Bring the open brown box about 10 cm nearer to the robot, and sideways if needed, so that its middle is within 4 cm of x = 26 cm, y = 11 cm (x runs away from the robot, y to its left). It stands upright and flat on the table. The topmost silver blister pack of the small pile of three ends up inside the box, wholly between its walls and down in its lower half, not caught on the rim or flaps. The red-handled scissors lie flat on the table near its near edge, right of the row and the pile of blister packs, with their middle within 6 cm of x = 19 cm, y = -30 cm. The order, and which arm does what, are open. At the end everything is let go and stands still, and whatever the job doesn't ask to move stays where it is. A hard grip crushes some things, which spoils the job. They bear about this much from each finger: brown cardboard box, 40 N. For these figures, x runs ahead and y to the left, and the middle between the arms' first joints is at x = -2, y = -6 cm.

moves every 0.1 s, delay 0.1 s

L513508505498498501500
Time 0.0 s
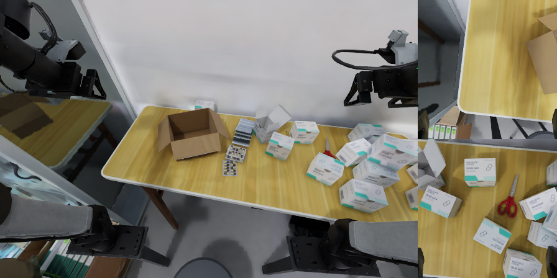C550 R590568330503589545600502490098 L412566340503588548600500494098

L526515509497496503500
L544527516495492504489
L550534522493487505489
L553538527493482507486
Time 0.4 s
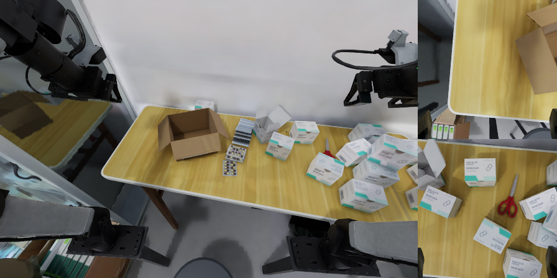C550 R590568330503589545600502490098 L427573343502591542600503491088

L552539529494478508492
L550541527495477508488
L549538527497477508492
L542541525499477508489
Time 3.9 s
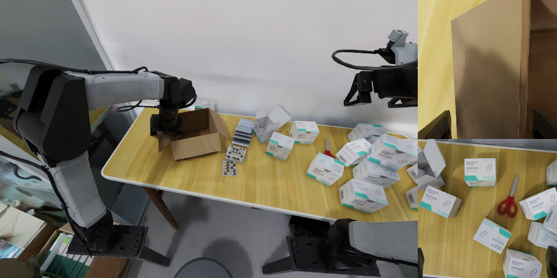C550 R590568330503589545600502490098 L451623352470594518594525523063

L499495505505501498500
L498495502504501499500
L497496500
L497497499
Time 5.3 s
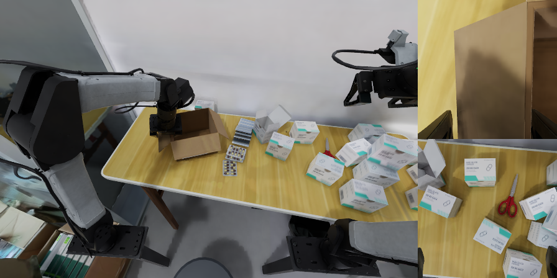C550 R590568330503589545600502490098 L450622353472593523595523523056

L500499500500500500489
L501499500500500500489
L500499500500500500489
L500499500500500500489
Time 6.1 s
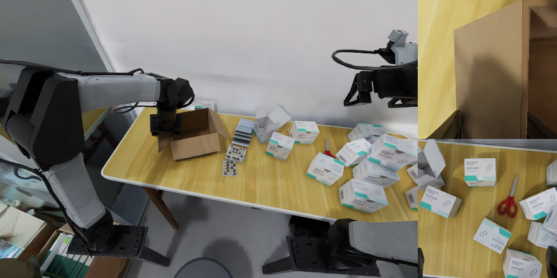C550 R590568330503589545600502490098 L450622353472593523595523523046

L496489495500500500505
L487487485
L479488478500501499500
L469493468500506499500
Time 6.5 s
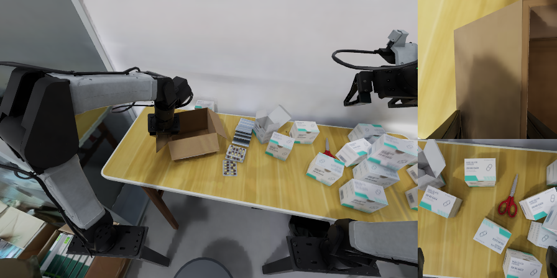C550 R590568330503589545600502490098 L445619348472593523595523522047

L465497464500511500500
L470503468500513499500
L478506475501514498500
L490511489501511497500
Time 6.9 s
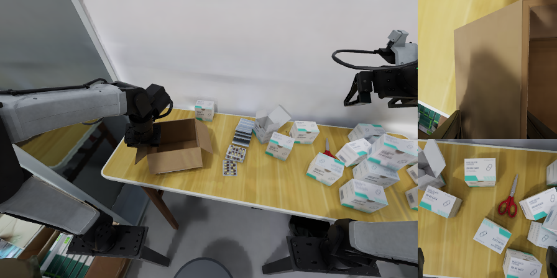C550 R590568330503589545600502490098 L433618334472593524596526513047

L498514497501508497500
L505511504501505496500
L507507506502503496500
L507504506502502496500
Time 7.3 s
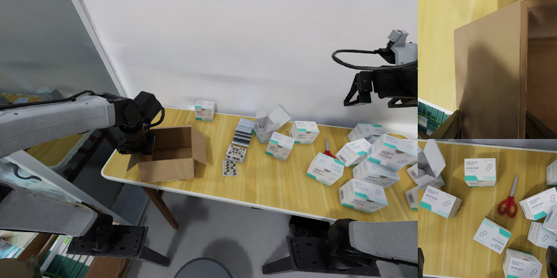C550 R590568330503589545600502490098 L431621333473593525596526508046

L507503505501501496500
L507503504501501496500
L507503504501501496500
L506502503501500497500
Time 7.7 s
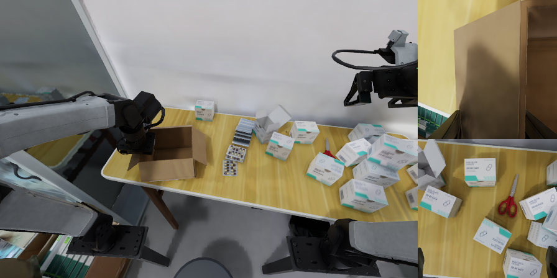C550 R590568330503589545600502490098 L432621334475593526597524507046

L504502502
L502501501
hold
hold
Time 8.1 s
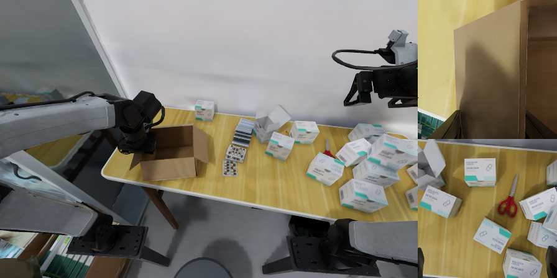C550 R590568330503589545600502490098 L433621335476593527597522507046

hold
hold
L500501499499500500514
L500501499499500500514
L499501499499500501509
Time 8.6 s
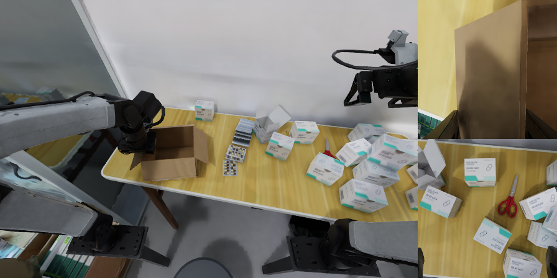C550 R590568330503589545600502490098 L433621335477593527597522508059

hold
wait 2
L500490500
L502479500
L508457501501502500500
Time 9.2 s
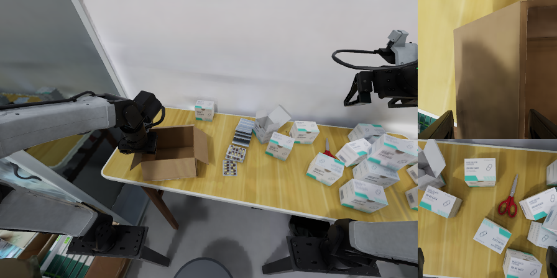C550 R590568330503589545600502490098 L433620334476594526597522508059

L512442502501503499500
L533449501501507497506
L551463498501509496506
L566486496499511496508
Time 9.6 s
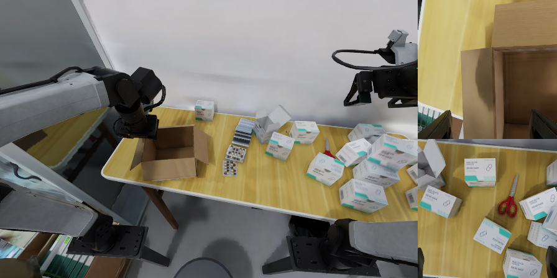C550 R590568330503589545600502490098 L443603338482593533598518503064

L571500498498510496505
L573502502499509494508
L575499505501509493506
L577498508503509491508
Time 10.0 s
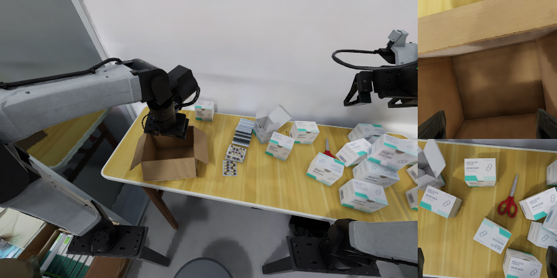C550 R590568330503589545600502490098 L466604338489594533598515489074

L579499509504510491506
L579506509504510491507
L579513509504510491500
L575525509504511490500
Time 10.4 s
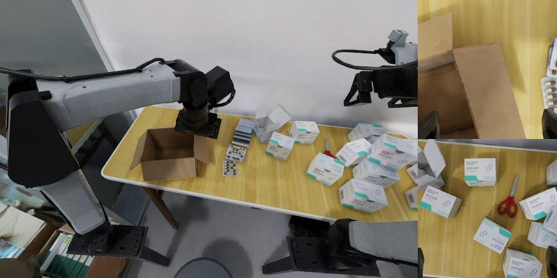C550 R590568330503589545600502490098 L493608341500593536597509476083

L572533509504511490500
L565541509504510491500
L561544510504509491500
L550538509504507492500
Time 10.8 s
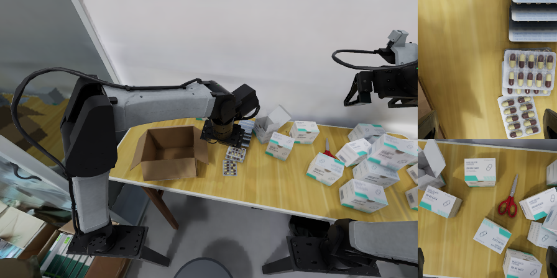C550 R590568330503589545600502490098 L508622342506593536595505470083

L540531508503505493500
L528514507503503494500
L520503505503503495500
L515495504503502495500
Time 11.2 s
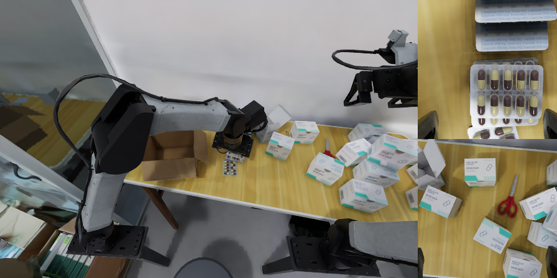C550 R590568330503589545600502490098 L515632343510592537595503468083

L513494502503502496500
L511494501502502497500
L510495501502502497500
L509496501501502498500
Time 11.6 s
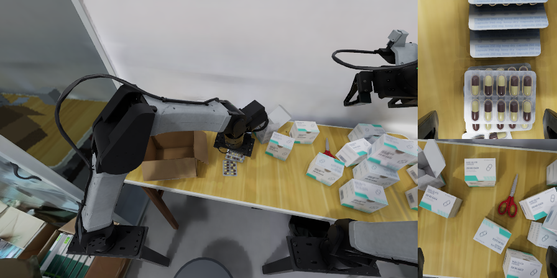C550 R590568330503589545600502490098 L517631344512591539594501467083

L505498501
L502499500
L500502499
L499503499
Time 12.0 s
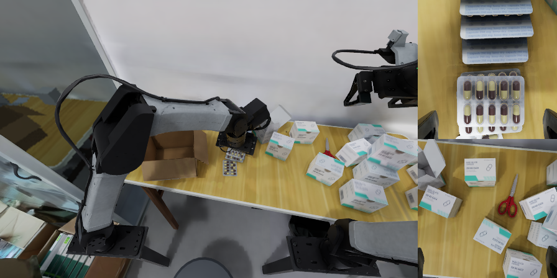C550 R590568330503589545600502490098 L518630344514591539594500466083

L499503499
L499502499
L499502499
hold
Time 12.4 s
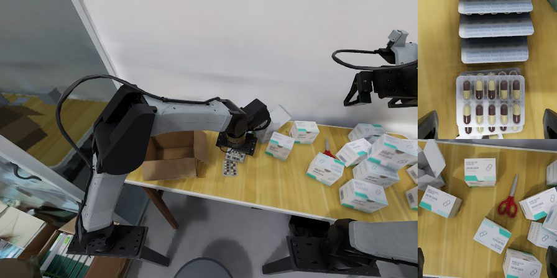C550 R590568330503589545600502490098 L518630344514591539594500466083

hold
L501503503
L503506507
L504512509
L503515511500501500500
L502516509
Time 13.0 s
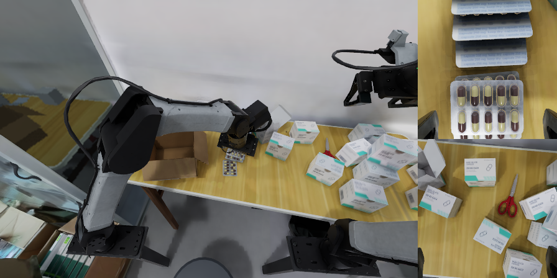C550 R590568330503589545600502490098 L520634345513592538593501464083

L502514507
L500511507
L498510506
L496510505
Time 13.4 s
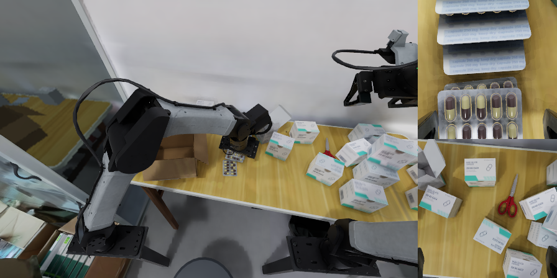C550 R590568330503589545600502490098 L522636346515591538593500463083

L494510504
L493508503
L493506503
L493506503
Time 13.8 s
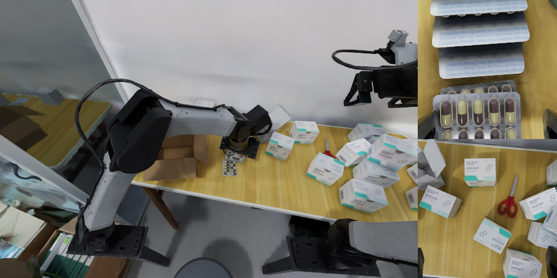C550 R590568330503589545600502490098 L522637346516591539593500463083

L493506503
L494505502
L495503501
L498501500
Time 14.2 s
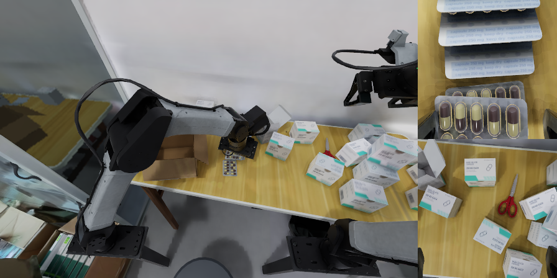C550 R590568330503589545600502490098 L520639347514591538593501464083

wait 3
L501497500
L501495500
L501492500
L500490500
L499488501
L499487501
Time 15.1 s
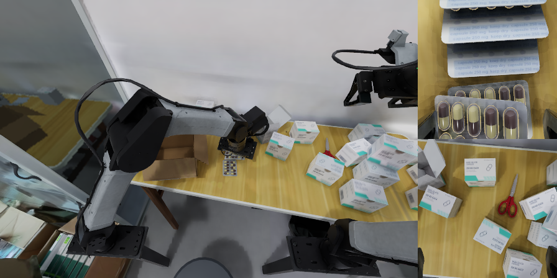C550 R590568330503589545600502490098 L520639346514592538593501464083

L498485502
L497484503
L498483503
L499483503
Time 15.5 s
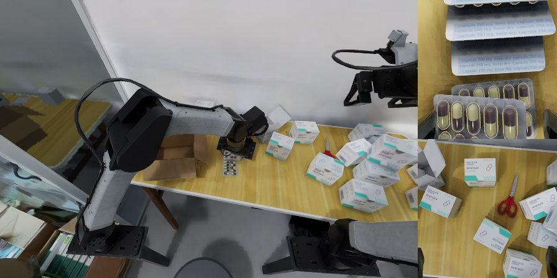C550 R590568330503589545600502490098 L519639347513592537593502464083

L500483502
L501483501
L501483501
L501483501
L502483501
L502485502
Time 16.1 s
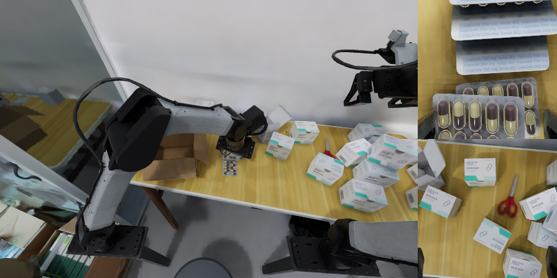C550 R590568330503589545600502490098 L518638347513592537593502464083

L502490502
L502496502
L502499501
hold
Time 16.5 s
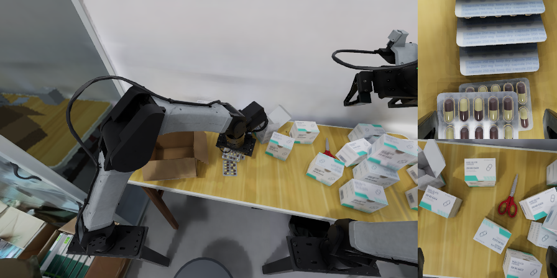C550 R590568330503589545600502490098 L519635347514591538593500464083

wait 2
L500502500
L500502500
L500502500
L500502500
L500502500
hold
L498502501500500500508
L496502502500500500508
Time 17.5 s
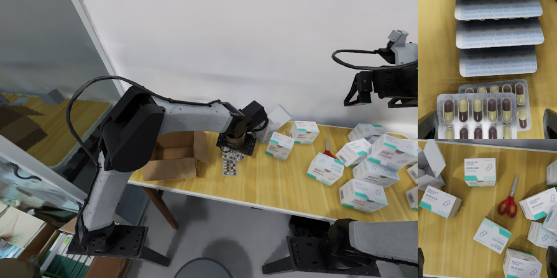C550 R590568330503589545600502490098 L519635347514591538593500464088

L493502503500500500506
L492503503
L492506502
L493507500
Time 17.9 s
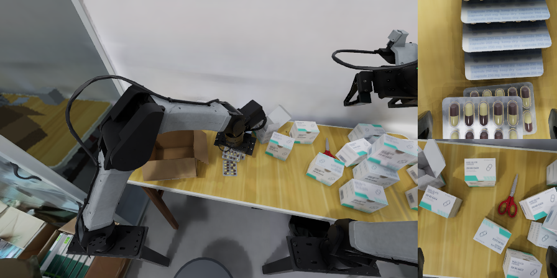C550 R590568330503589545600502490098 L517636349514591538594501465092

L496506499
L497506499
L498506499
L498506499
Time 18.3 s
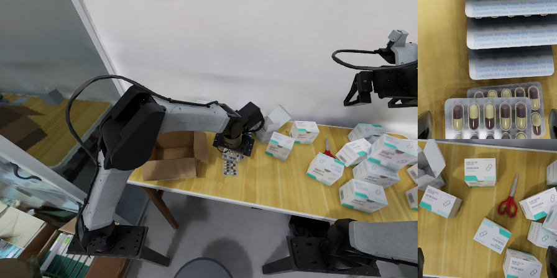C550 R590568330503589545600502490098 L517637349514591538593501464092

L498505499
L498504499
L497504498
L497504498
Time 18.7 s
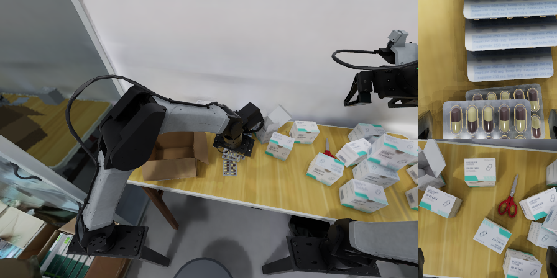C550 R590568330503589545600502490098 L517637349515591539593500464092

L496504498
L497503499
hold
hold
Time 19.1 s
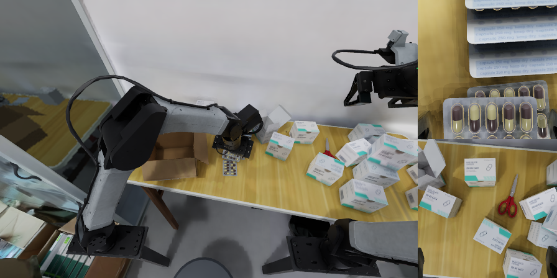C550 R590568330503589545600502490098 L516639348514591538593501464092

L500498500
hold
hold
L501497500
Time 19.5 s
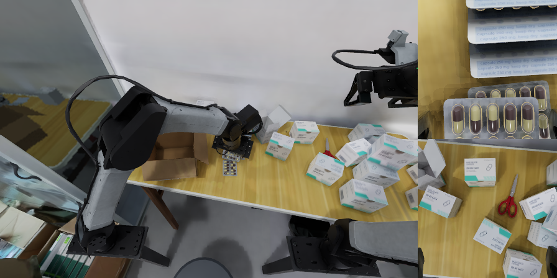C550 R590568330503589545600502490098 L516639348514591538593500464092

L501498500
hold
hold
hold
L500499500500500500468
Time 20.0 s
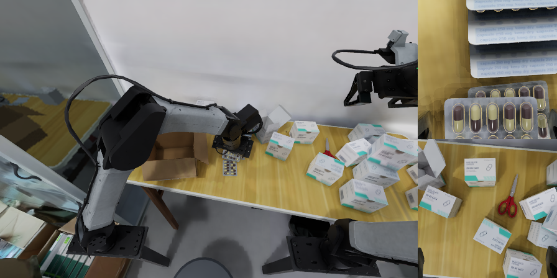C550 R590568330503589545600502490098 L516639348514591538593500464092

L500499500500500500468
L500499500500500500483
L500499500500500500493
L500499500500500500493
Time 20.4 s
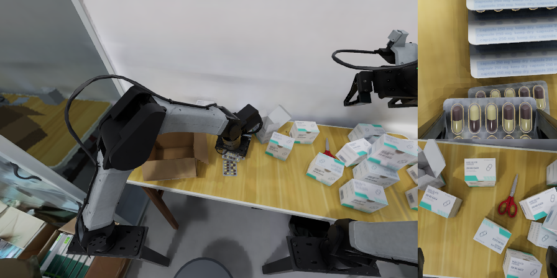C550 R590568330503589545600502490098 L516638348514591538593501464068

L500499500500500500493
L500492500
L500484500
L498468500500503500490
L496454500501506500490
L484441497501517500504
L472436495500527500500
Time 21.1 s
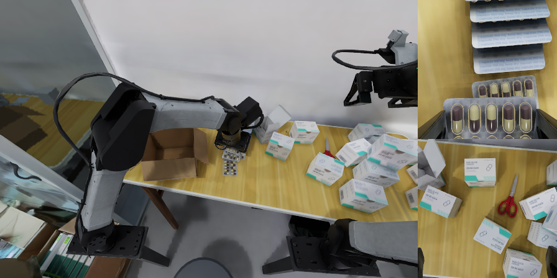C550 R590568330503589545600502490098 L514623348520590538590499456068

L458441491499534502490
L450452486498539504490
L442474479497542506504
L438488474496545506500
